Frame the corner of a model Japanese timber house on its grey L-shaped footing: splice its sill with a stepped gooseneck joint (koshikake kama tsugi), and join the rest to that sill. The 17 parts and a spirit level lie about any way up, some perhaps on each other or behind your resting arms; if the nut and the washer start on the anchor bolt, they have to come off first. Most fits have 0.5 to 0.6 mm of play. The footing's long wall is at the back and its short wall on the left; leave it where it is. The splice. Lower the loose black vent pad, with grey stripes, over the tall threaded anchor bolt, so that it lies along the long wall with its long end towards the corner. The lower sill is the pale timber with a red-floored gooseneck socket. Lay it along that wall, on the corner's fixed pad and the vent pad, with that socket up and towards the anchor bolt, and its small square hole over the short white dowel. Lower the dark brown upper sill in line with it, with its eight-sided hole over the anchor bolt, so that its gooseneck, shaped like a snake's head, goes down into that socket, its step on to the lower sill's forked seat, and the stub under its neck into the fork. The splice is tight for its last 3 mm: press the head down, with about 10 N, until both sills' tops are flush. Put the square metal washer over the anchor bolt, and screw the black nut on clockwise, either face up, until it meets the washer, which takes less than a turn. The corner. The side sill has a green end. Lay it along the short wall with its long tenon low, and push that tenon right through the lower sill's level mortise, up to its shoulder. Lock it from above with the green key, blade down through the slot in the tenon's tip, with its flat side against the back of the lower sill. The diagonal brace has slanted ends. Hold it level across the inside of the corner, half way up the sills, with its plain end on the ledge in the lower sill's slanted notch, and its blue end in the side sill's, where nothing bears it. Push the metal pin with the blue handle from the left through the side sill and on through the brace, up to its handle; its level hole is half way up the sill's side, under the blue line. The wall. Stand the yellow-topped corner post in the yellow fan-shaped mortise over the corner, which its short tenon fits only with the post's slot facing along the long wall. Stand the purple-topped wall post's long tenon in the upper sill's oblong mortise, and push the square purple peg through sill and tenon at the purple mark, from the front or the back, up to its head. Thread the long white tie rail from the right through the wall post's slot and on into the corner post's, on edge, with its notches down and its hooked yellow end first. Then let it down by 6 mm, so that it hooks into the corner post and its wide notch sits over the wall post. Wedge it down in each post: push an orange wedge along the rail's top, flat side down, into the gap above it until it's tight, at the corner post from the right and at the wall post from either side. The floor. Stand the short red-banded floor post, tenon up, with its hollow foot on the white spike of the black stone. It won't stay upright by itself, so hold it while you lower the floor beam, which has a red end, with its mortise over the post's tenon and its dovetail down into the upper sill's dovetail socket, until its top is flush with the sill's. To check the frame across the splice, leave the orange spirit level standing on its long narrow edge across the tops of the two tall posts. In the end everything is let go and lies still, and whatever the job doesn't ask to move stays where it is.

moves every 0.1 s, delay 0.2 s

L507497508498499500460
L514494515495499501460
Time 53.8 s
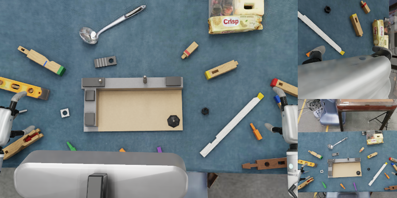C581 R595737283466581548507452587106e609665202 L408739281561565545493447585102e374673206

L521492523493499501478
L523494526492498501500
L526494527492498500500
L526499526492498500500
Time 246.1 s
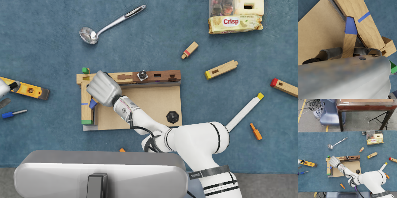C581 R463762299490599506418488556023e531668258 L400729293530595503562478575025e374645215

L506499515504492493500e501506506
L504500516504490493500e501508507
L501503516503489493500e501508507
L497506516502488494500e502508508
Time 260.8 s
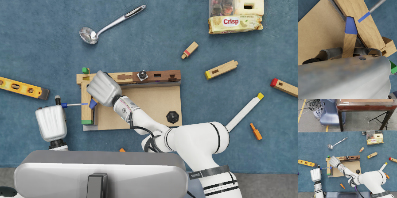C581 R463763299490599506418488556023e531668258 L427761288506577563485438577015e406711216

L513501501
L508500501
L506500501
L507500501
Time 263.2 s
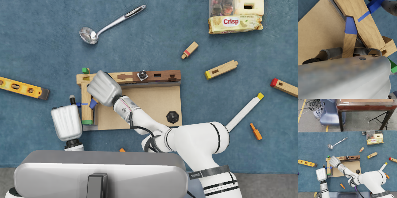C581 R463763299490599506418488557023e531668258 L439761289506577563484438577015e415715216

R499499500 L506500501
R498499500 L504500501
R498499500 L503500501
R498499500 L502500500
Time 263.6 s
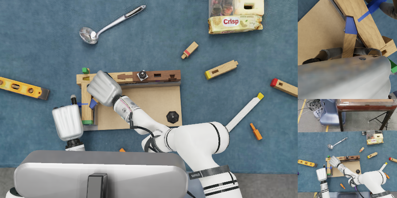C581 R463763299490599506418488557023e531668258 L440761289507577563485438577015e415715216

R498499500 L502500500
R498499500500500500514 L502500500500500500514
R498499500500500500505 L502500500500500500506
R498499500500499500505 L502500500
R498499500 L502500500
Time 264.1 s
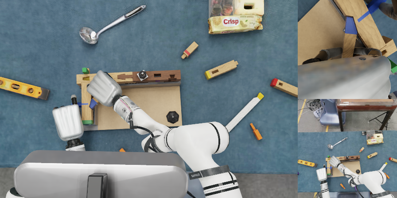C581 R463763299490599506419488557023e531668258 L440761289507577563485438577015e415715216

R498499500 L502500500
R499498500 L502500500
R499497500500500500514 L502499499500501500516
R499496500500500500514 L502498499500501500516
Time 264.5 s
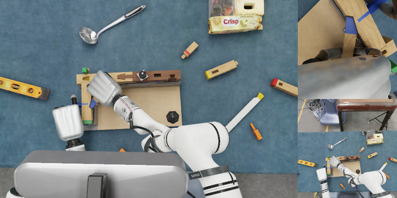C581 R463763299490599506418488557023e531668258 L440761289506577563485438577016e415715216

R499490500500499500509 L496495497500500500510
R498490500501499500506 L496496498
R499494502501500500505 L495498499
R502498503 L495499499
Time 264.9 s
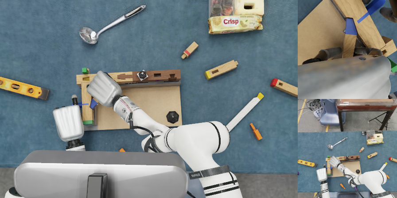C581 R463761299490599505418489556030e531667258 L441760288508577563485438577026e415714216

R502498503 L495499500
R502498503 L495500500
R502498503 L495500500
R502499503 L495500500
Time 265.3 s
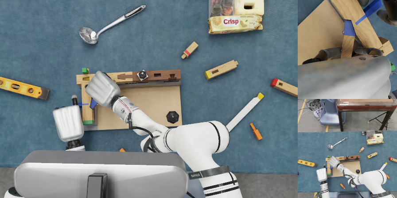C581 R462761298490599506418489556031e531666258 L441760288508577563485438577026e414714216

L496500500
L497500500
hold
hold
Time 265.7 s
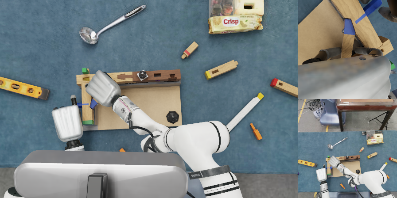C581 R462760299490599506418489556031e531666258 L440760288507577563485438577026e414714216

hold
hold
R501494500 L495498499
R501489499 L489497498
R500486499 L486495497
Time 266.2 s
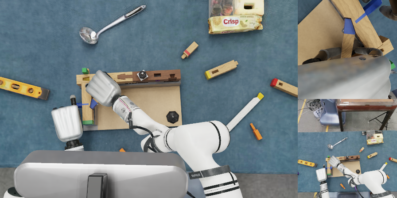C581 R463760299490599506418489557031e531665259 L439760288507577563485438577026e413714216

R500487498 L487495497
R500489499 L489496497
R499491499 L492497498
R499492499 L494497498
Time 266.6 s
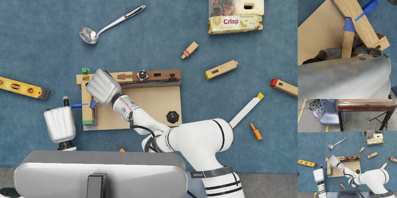C581 R464755299491599506418489557031e532661259 L434758287507577563485438577026e409712215

R499493498 L494497499e491497493
R500493499 L494497499e490497493
R500493499 L494497499
R499494499 L496498499
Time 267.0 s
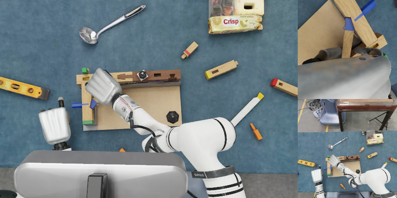C581 R464753299491599506418489557031e532658259 L431757286507577563485438577026e406711214

R498496499
R499498499
L502499500
L502499500
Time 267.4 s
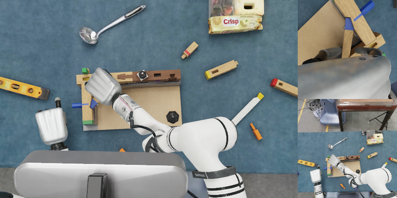C581 R464751299490599506418489557031e532656259 L429757286506577563485438577026e404710213

hold
hold
hold
R508493502500501500516 L496496501498504500500
R516487504500502500516 L492492502496508501500
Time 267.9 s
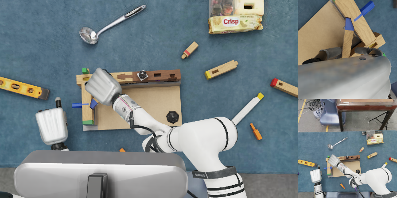C581 R464751298490599506418489557031e533656259 L429756286507577563485438577026e403710214

R525482507500504500510 L487488503495510502500
R529481506499505499505 L487488503494511502500
R531479507499505499500 L486487504493512502500
R519487504499503499500 L491492503496507501500
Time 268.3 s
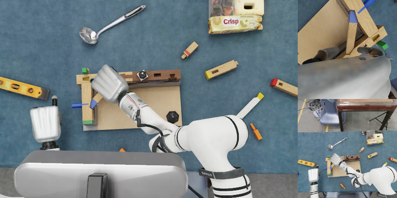C581 R471745300491599506420489559043e537650260 L426753286513581558494443582026e394702216

R521490505499504499500 L490492502496507501500
R528489504499505499500 L490491502494511501500
R535486508499506499500 L484486504494512503500
R521493505499503500500 L492492502497507502500
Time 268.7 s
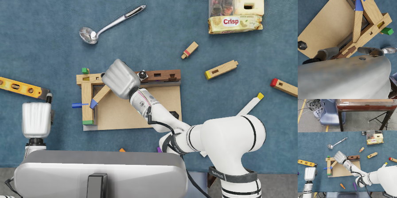C581 R482738303492600505424491565044e543642259 L420749287520585548507450586026e384687220

R522498505499503499500 L492492502497507502500
R530500504499505499500 L491490502495510501500
R538498508499507499500 L484486505495511503500
R524499505499504499500 L491492503496508502500
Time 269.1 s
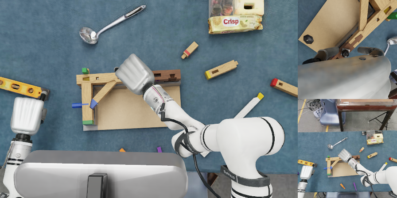C581 R492736305493600505429492570044e549638258 L416745288524588540519455588026e379673223

R524502505499503499500 L491492503496508502500
R530504505498504499500 L490490502495510502500
R540505508499507498500 L484486505495512504500
R524503505500504499500 L490492503497508503500
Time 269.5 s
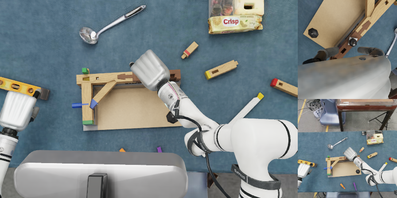C581 R501736308494600504432493573044e554637257 L413742288528591531528461588026e377660225

R524505504499504500500 L489492503497508503500
R529506506499504499500 L490491502495510501500
R539508509499506498500 L483486506496512504500
R524505505499504499500 L490492503497508503500
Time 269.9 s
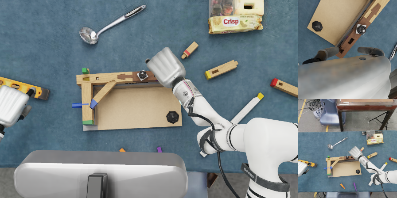C581 R514738311495600503438495578044e560637256 L408737289531593520542468585026e378649226

R525508505499504499500 L490492503497508503500
R529511507499505499500 L490490502495510501500
R537514508499506498500 L484486505495512504500
R523509504499503499500 L491491503497508503500
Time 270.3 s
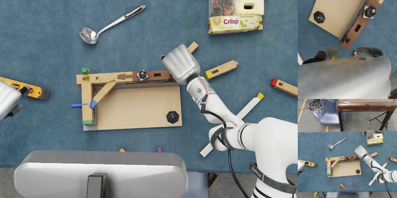C581 R524740313496600503442496582044e565638255 L405734289531594511551474582026e380643228

R522512503499503499500 L494494503499506502500
R526516505499504499500 L495495501498506501500
R533521505498505499500 L494493503498507501500
R519516500498503500500 L498495502499505500500
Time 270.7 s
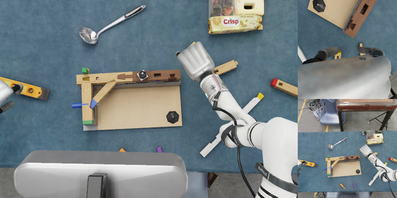C581 R535743316498600503448497585044e569641255 L400731290529596503560480577026e382640229

R517519501499503499500 L500499502
R518526502498503499500 L502501500
R524531502498504499500
R515521500
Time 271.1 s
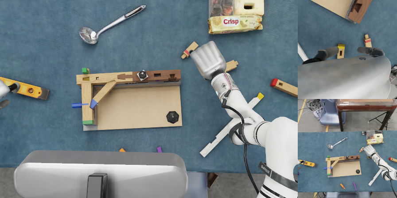C581 R544749319498600502453498588044e572646254 L399729291529596500564481574026e382640230

R513521499498502500500
R514522501
R515525500498502499500
R512520500
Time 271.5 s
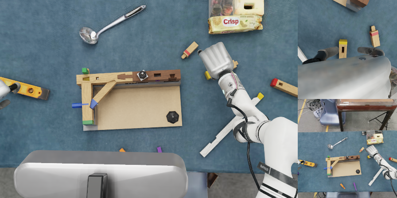C581 R552757320499600501457499590044e574653254 L399729291529596500564481574026e382641230

R508517499499502500500
R505512498
R502511497
R503510498
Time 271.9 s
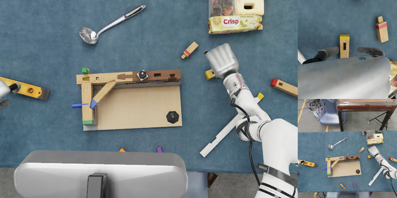C581 R557763321500600501459499591044e575659254 L399729291529596500564481574026e382641230

R503511497
R502510497498501500500
R502510497
R502510498
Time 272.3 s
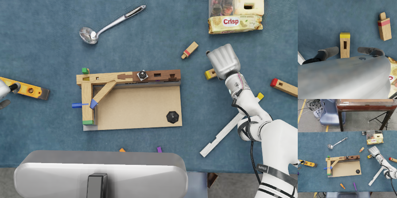C581 R559765322500600501460499592044e576661254 L399729291529596500564481574026e382641230

R501509498
R500508497
R499507496
R499506496
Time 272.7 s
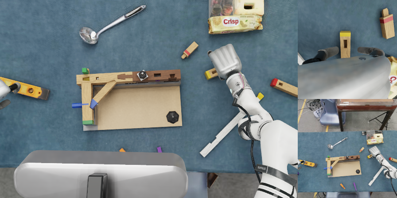C581 R561767323500600500461500592044e576663253 L399729291529596500564481574026e382641230

R498506496
R497505497
R497505496
R497505496
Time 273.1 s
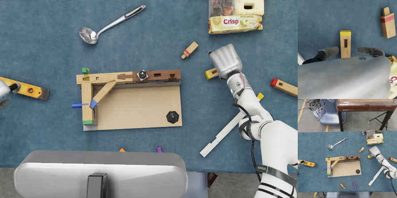C581 R561767322500600500461500592044e576663253 L399729291529596500564481574026e382641230

R498504498
R499502499
hold
hold
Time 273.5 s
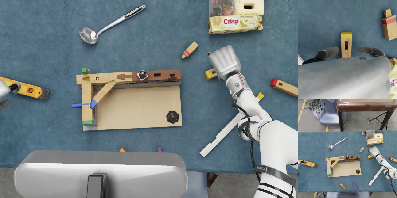C581 R561768322500600499461501592044e576664253 L399729291529596500564481574026e382641230

hold
R500509499
R500516498500501500500
R500518497
R500513500
R501510501
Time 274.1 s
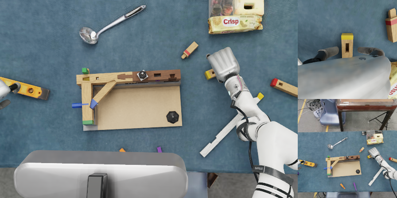C581 R561773321500600499461501592044e575668253 L399729291529596500564481574026e382641230

R500509501
R500509500
R500508500
R500508499
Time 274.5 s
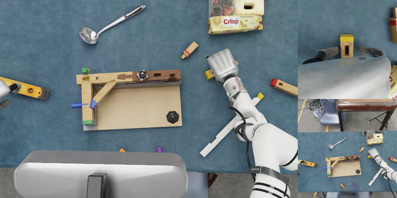C581 R561777321500600499461501592044e574672252 L399729291529596500564481574026e382641230

R500506500501500499486
R500504500500500500486
R500502500500500500485
R501501500500500499493
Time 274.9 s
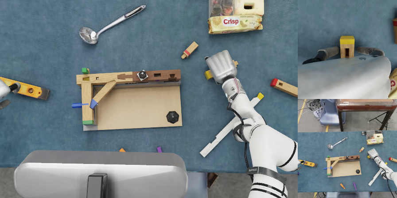C581 R560779321500600499461501592040e574675252 L399729291529596500564481574026e382641230

R500501500500500500473
R500501500500500501475
R500501500500500500477
R500501499500500500477
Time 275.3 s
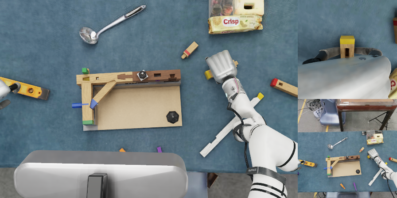C581 R561779321500600499461500592028e574675252 L399729291529596500564481574026e382641230

R500501499500500500477
hold
hold
hold
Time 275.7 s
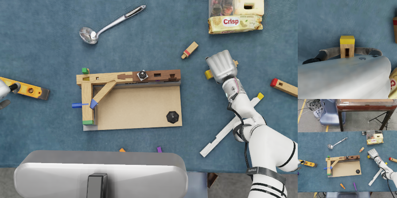C581 R561779321500600500461500592028e574675252 L399729291529596500564481574026e382641230

hold
R500493499
R500485499
R499469502500501501490
R498456507501502503490
R487447507501503507490
R478445505500503510490
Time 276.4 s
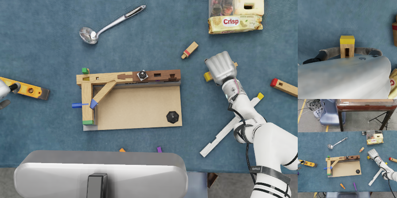C581 R559774319499600497460502592028e575668253 L399729291529596500564481574026e382641230

R472442505500503512490
R473443504499503512490
R472444504499503512490
R471444504499503512490
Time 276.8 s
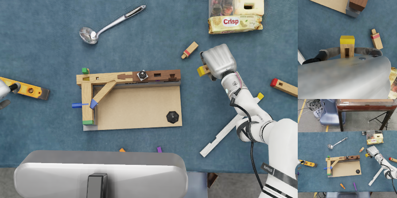C581 R547752318482598494464499593028e576648253 L399729291529596500564481574027e382641230

R466448503499503514490
R462452503499503515490
R457458501498504517490
R453460501498504519490
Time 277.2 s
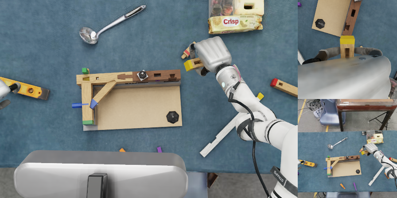C581 R535735318466593491468497595028e575636250 L399729291529596500564481574027e382641230

R459468501498504517490
R466475502499503514490
R469477502499503513490
R467479501499503513490
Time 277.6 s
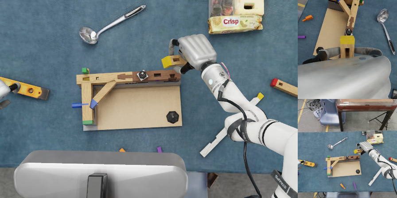C581 R516723316442581489474495597028e573632249 L399729291529596500564481574027e382641230

R464483500498503514490
R465486499498502513490
R465488499498502513490
R464488499498503514490
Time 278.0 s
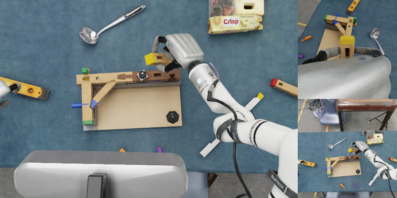C581 R505717316430570488479494598028e571632251 L399729291529596500564481574027e382641230

R466489499498503513490
R466492499498503514490
R464494499498503515490
R467496500498502513490
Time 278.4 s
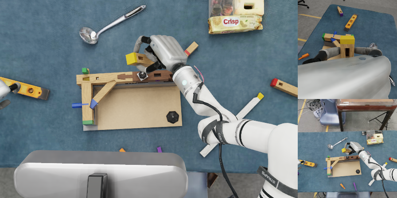C581 R489714314416553489484495599028e567638254 L399729291529596500564481574027e382641230

R468498501499503513490
R466500501499503514490
R468501499498503513490
R472508500498503511490
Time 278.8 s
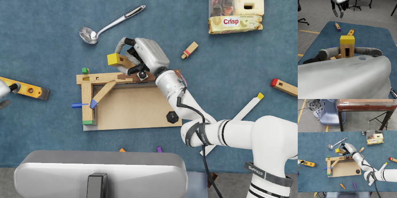C581 R477714313408539490487496599028e563647258 L399729291529596500564481574027e382641230

R472515501498503512490
R471520500498502512490
R483511501500502507490
R484511502500502506490
